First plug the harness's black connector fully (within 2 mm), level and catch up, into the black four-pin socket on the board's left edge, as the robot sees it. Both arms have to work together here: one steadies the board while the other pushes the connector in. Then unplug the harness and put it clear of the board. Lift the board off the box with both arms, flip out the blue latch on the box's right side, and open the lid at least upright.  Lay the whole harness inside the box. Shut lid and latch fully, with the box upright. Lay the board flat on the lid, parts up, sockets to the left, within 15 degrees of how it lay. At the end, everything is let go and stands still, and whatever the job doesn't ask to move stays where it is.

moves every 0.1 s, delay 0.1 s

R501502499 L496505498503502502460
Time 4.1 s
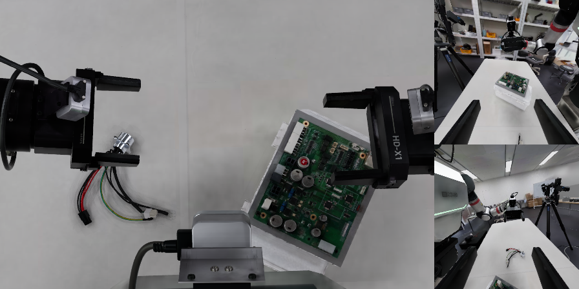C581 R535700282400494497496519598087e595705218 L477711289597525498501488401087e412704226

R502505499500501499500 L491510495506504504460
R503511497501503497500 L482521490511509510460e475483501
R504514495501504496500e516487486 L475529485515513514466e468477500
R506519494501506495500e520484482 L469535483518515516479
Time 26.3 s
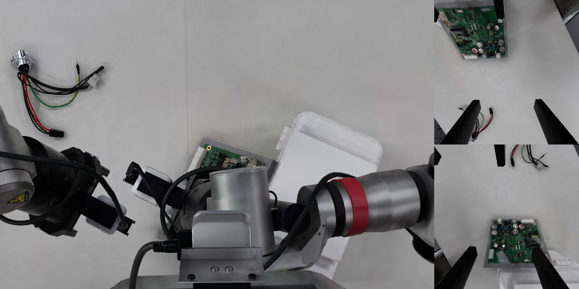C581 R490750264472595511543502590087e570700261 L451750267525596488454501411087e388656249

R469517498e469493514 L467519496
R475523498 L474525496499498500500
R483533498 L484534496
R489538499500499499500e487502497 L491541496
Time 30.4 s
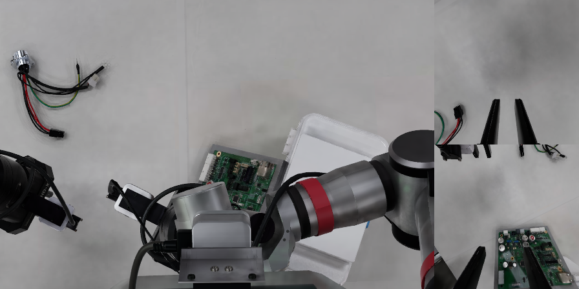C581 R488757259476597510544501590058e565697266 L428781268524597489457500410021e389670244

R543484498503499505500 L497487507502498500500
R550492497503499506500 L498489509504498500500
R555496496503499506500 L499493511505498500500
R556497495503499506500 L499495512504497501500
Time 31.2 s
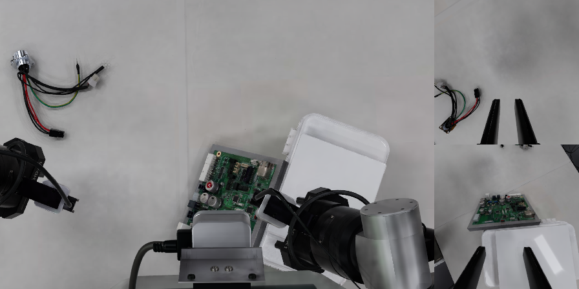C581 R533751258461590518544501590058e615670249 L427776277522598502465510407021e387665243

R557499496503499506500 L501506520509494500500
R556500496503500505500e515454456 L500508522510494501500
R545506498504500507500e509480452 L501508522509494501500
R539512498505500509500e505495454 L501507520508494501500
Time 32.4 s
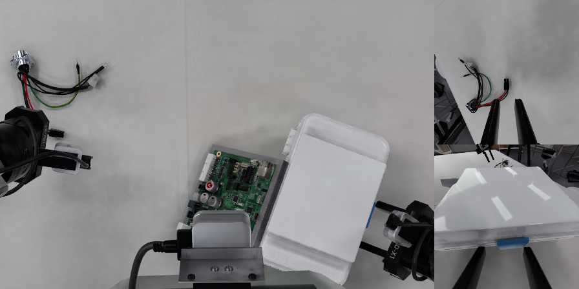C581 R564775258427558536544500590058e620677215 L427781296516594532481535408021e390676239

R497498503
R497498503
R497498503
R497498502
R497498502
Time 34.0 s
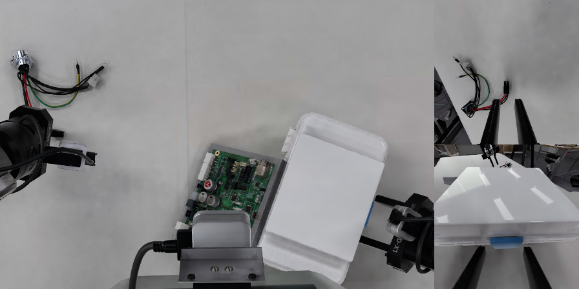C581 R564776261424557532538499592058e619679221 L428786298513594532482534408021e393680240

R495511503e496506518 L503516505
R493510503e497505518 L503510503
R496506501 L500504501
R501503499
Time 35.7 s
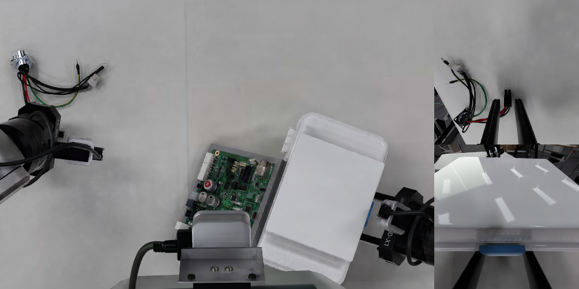C581 R562780263423557530536499593058e617682226 L428791300511594532482534408021e397685242

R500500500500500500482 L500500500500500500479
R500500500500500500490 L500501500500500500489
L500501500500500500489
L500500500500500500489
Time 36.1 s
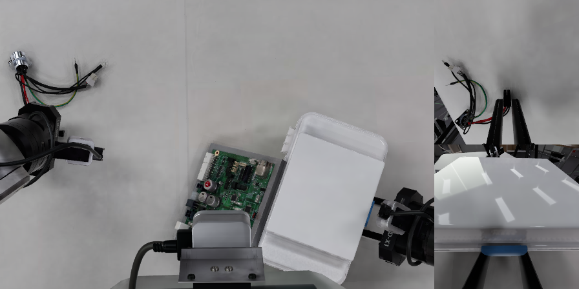C581 R562780263423557530536499593042e617681227 L429791300511594532482534408012e397685242

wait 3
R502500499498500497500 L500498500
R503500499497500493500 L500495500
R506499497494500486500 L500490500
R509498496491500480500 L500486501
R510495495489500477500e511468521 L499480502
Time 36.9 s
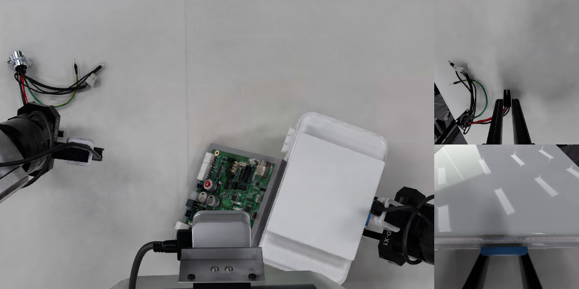C581 R564780262434570526536500593043e620676229 L429789299511594532482533407012e396683242

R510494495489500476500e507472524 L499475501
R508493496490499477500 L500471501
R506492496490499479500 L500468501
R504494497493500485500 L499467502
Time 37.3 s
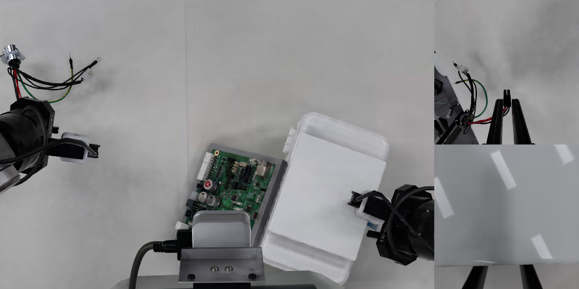C581 R569778260464592514536500593043e622666237 L429778299511594532482533407012e391677241

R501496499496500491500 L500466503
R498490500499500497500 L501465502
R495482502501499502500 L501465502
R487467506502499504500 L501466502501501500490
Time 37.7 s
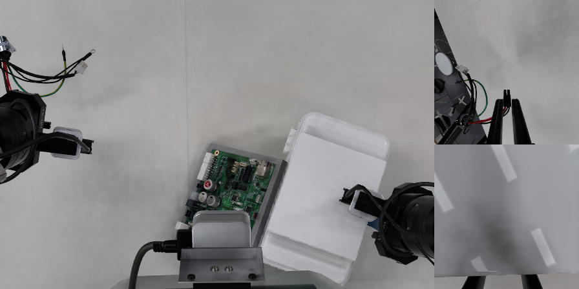C581 R570775260475596509536500593043e622662241 L429765299511594531482533407012e387667240

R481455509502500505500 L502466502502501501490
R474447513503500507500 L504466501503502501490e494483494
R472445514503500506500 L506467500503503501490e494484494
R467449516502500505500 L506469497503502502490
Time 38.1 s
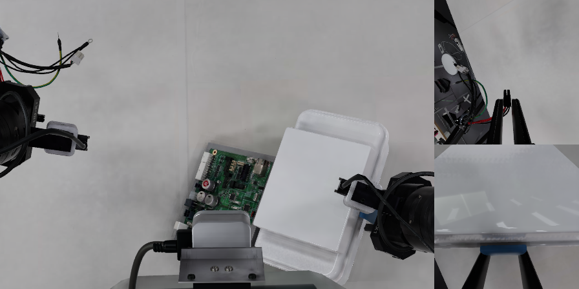C581 R562756263468594512536501593043e624651241 L430751299511594533480535409012e384659239

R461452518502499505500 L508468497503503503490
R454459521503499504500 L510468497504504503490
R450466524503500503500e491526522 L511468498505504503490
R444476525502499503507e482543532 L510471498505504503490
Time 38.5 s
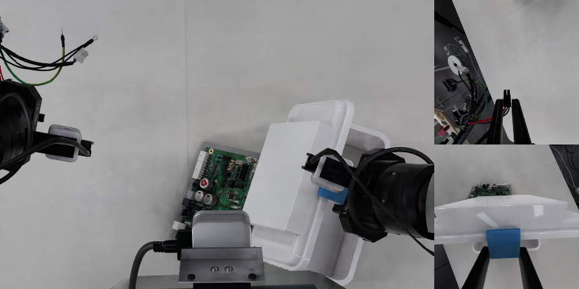C581 R545738270464592514536500593043e621649247 L433738297509593537475538411012e383652238

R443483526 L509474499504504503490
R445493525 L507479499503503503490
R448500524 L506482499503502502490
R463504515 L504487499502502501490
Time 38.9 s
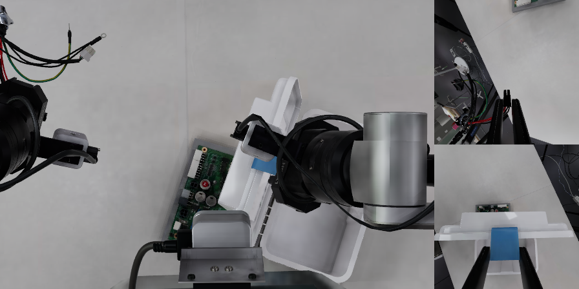C581 R523733280462591514536500593043e610666261 L437729296506591540469540414012e383648238

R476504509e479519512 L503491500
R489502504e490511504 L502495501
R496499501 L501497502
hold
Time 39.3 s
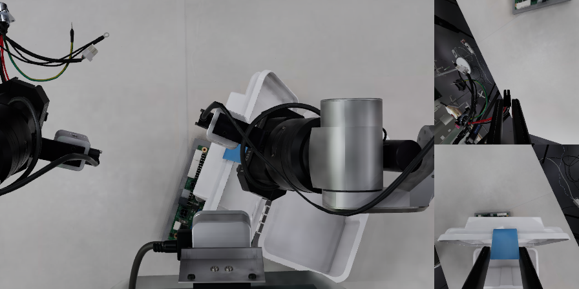C581 R514734283462591515536500593043e601674267 L438726296506591541468541415012e383646238

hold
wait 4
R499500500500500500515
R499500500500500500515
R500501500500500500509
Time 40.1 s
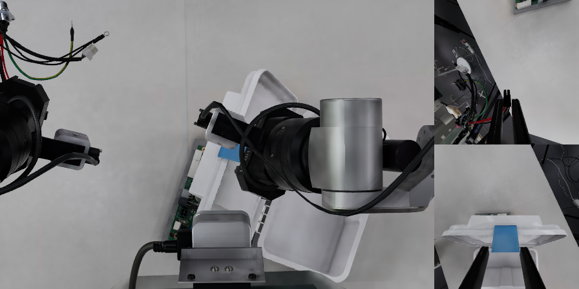C581 R514734283462591515536500593052e601674267 L438726296506591541468541415012e383646238

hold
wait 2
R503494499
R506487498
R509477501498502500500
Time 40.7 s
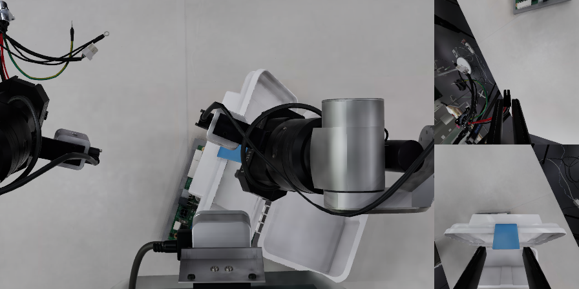C581 R515732283462591514536500593057e602672267 L438726296506591541468541415012e383646238

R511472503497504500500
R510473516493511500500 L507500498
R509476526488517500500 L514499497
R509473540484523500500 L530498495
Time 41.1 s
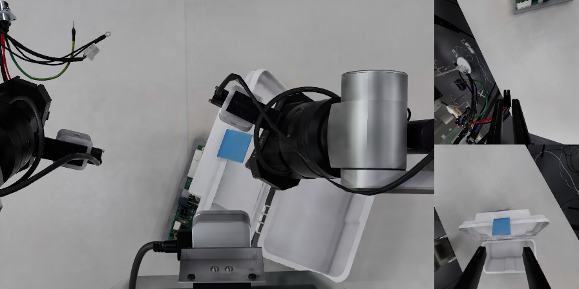C581 R519722286463593510546509588057e604665269 L439726296506591541468541415012e384649240

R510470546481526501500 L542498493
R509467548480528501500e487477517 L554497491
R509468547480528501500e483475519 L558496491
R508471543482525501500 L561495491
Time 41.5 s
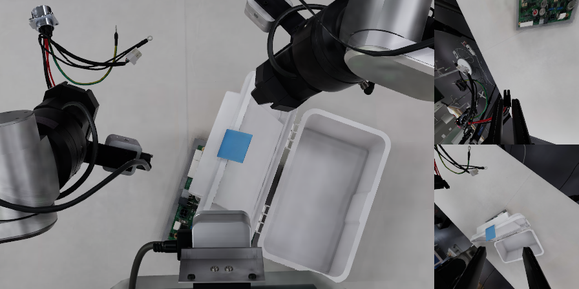C581 R523710304465593496575531558057e599657275 L457725293505591541468541414012e392661252

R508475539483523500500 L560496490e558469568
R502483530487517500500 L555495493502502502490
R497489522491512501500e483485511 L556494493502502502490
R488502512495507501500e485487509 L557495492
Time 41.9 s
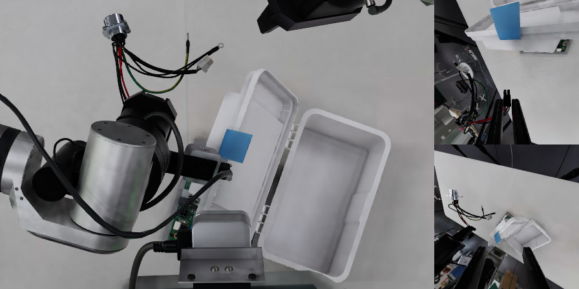C581 R524702319462592486588540525057e591652281 L482723290506591541469541414012e416657276

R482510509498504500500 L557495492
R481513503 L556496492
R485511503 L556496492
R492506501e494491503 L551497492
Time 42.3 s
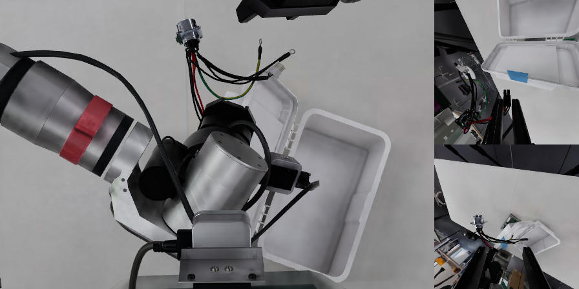C581 R518705322461591485589541519057e585650284 L506721287506591542468541415012e444650286

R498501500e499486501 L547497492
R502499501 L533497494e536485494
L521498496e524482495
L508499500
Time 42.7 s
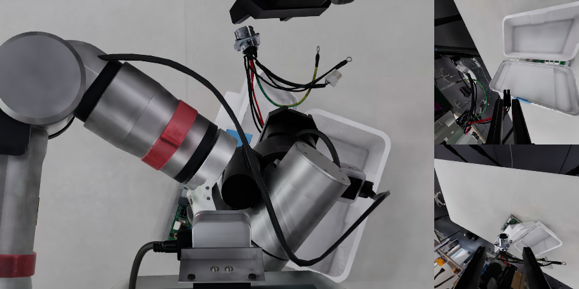C581 R516706322461591485589541519057e584648285 L522720285506591542468541415012e462646285

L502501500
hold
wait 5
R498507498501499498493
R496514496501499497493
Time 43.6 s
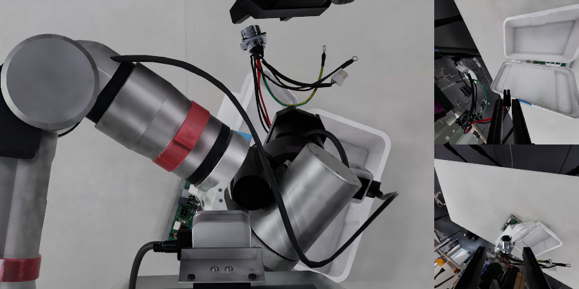C581 R516707322462591485589541519055e583648285 L524720285506590542467542415012e465644284

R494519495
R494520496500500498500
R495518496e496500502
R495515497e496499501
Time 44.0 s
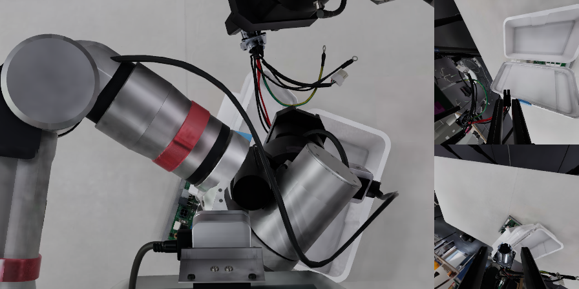C581 R514714320464592486590538520051e582650285 L524720285506590542467542415012e465644284

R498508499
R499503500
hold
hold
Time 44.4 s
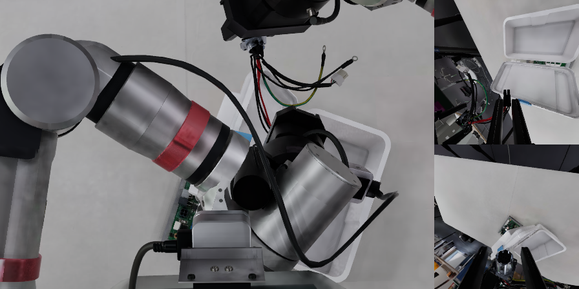C581 R513716320465592486590538520051e581649286 L524720285506590542467542415012e465644284

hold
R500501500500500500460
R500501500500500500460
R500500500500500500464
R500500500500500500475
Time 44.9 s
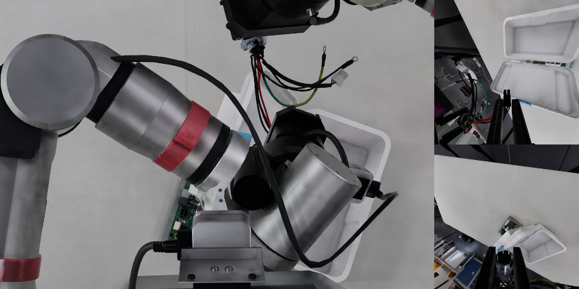C581 R513716320465592486590538520025e581650286 L524720285506591542467542415012e465644284

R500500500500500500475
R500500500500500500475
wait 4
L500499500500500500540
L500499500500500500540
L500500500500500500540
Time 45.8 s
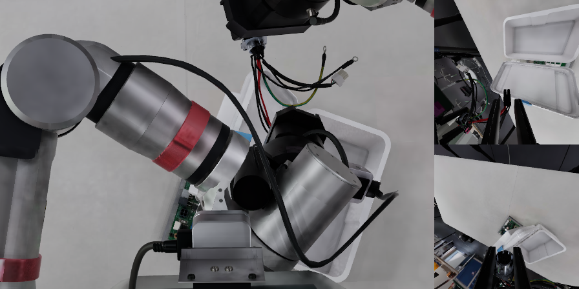C581 R513717320465592486590538521025e581650286 L524720285506590542467542415030e465644284

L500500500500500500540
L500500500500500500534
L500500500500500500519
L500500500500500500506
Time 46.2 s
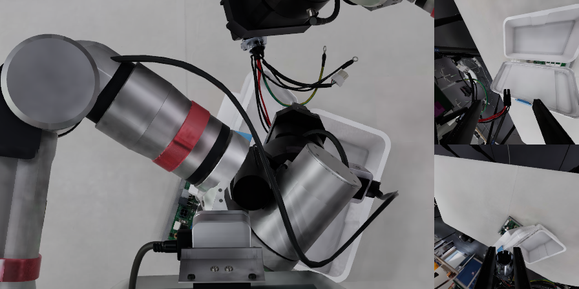C581 R513717320465592486590538520025e581650286 L524720285506590542467542415084e465644284

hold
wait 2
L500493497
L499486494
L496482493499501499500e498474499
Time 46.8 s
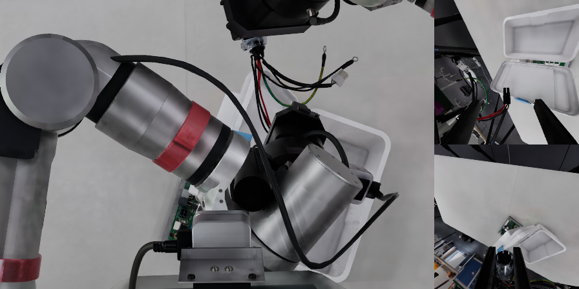C581 R513717320465592486590538520025e581650286 L523718284505591542468541415086e464643284

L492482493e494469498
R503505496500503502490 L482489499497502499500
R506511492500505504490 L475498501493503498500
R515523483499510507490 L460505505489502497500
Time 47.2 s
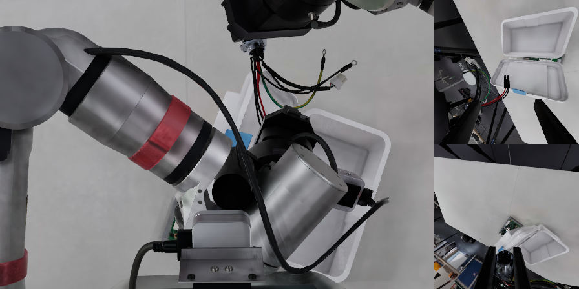C581 R514718319462592487590540518025e585651284 L518713282508592538466538414086e457635284

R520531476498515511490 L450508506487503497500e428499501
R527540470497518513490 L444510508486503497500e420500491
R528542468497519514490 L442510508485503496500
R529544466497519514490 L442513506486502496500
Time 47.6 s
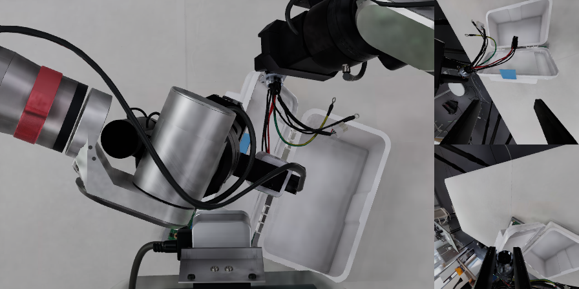C581 R523731309445583495583555497025e601657273 L498716284515597519462523411086e429635282

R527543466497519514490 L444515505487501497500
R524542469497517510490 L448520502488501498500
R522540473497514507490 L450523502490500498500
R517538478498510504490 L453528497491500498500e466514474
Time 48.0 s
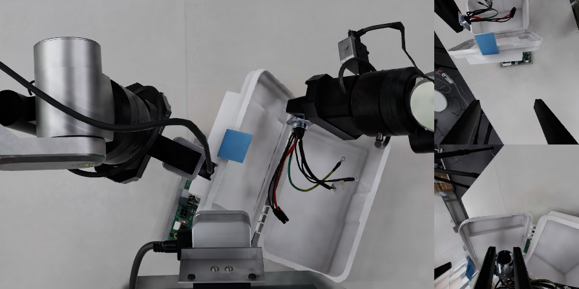C581 R533749297431572509569568476025e613665257 L476723285521598500458509409086e405637270

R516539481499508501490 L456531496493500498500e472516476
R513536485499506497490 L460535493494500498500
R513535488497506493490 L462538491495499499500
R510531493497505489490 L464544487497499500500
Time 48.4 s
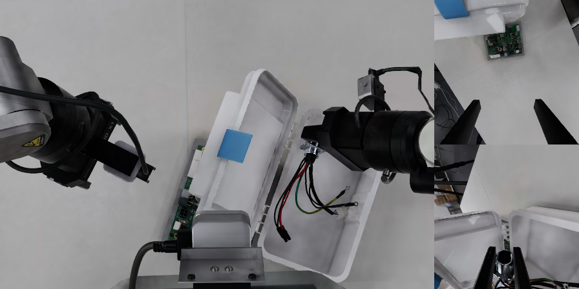C581 R540765290434573515566567466025e614672251 L458736283524597491457502410086e395643261

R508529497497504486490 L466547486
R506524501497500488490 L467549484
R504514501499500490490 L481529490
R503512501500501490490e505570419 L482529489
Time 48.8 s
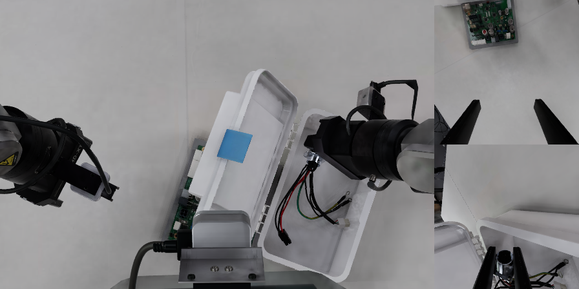C581 R543776289446583514574554460025e607671261 L446754277524596489458501409086e392650257

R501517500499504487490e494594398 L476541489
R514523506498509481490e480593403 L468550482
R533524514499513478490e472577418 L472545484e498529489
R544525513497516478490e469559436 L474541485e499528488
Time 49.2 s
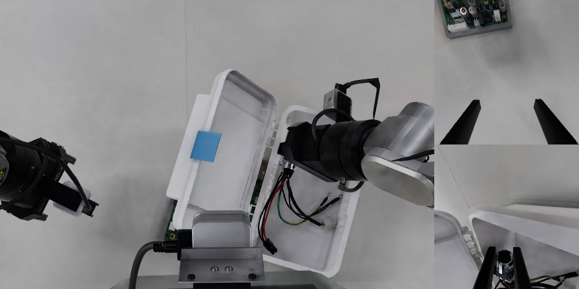C581 R533779287451586510580550467025e605687249 L436771272524597490457501410086e391657254

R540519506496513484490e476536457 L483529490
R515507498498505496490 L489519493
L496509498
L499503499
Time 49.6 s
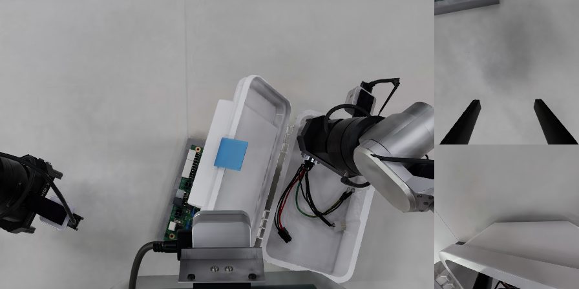C581 R544785290467594513583535455025e598701234 L429782269524597489458500409086e391665251

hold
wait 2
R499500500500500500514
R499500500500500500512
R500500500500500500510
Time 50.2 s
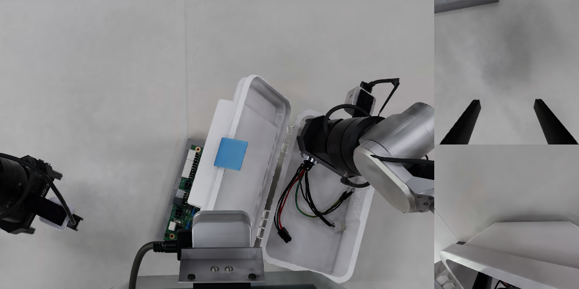C581 R543785290467594513582535456031e598701234 L429782268524596489458500409086e391665251

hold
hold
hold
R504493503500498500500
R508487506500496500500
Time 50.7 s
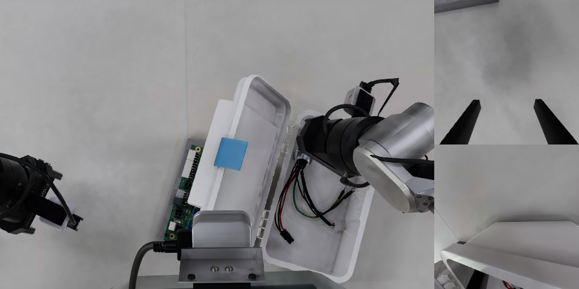C581 R544784290467594513583535456036e598701234 L429782268524596489458500409086e392665251

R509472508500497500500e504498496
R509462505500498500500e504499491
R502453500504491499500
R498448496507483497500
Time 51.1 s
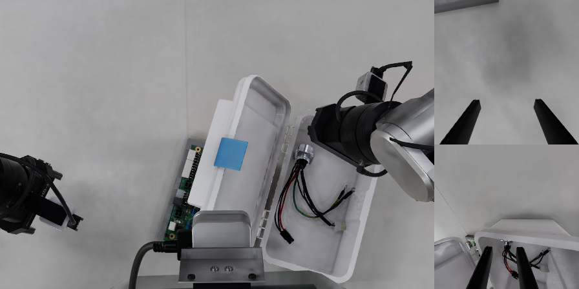C581 R547771292467594512585535462036e601699234 L429782268524596489458500409086e392665251

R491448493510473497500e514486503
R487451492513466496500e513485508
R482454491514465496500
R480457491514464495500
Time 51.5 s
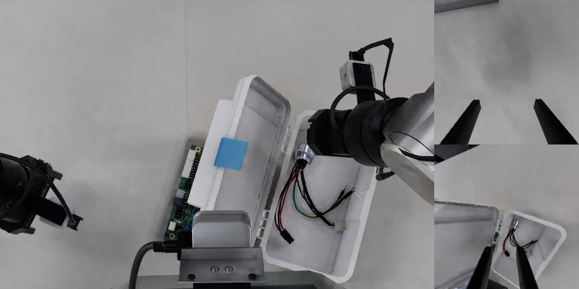C581 R543750289466593513594533506036e607692236 L429782268524596489458500409086e392665251

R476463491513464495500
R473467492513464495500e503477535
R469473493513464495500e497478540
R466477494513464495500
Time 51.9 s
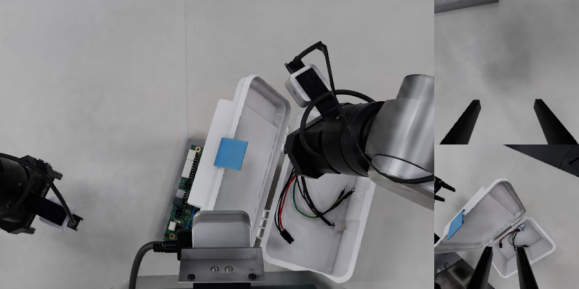C581 R532735286465593513578521560036e609684248 L429782268524596489458500409086e392665251

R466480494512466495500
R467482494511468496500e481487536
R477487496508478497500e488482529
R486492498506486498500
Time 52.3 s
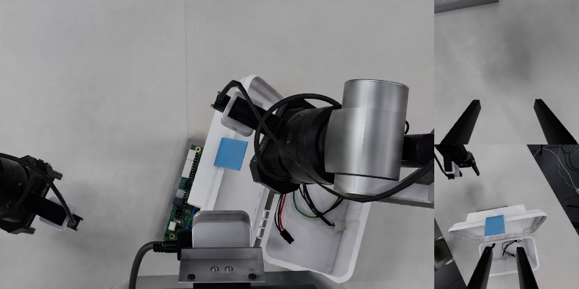C581 R518726283465593512542504591036e602680262 L429782268524596489458500409086e392665251

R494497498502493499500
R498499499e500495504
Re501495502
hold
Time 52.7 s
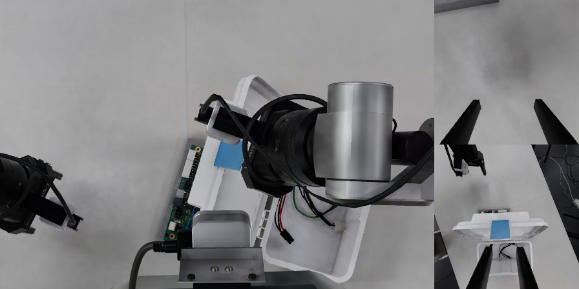C581 R515725283464593512533501594036e600677266 L429782268524596489458500409086e392665251

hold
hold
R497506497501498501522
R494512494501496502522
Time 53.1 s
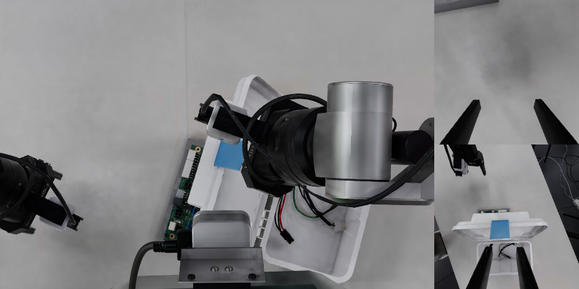C581 R515725283464592512533500594041e600677266 L429782268524596489458500409086e392665251

R492516494500496502511
R492518498500498502500e499499502
R493516499e498496505
R495513502
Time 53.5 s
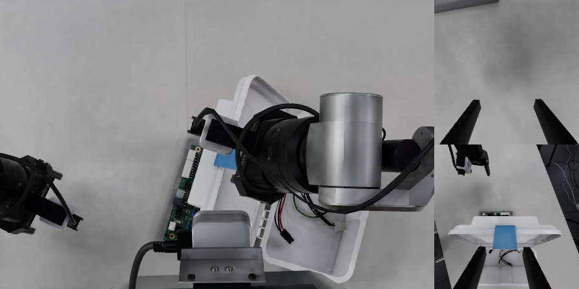C581 R512732281461591511529501596057e600678265 L429782268524596489458500409086e392665251

R496507501
R499502500
hold
hold
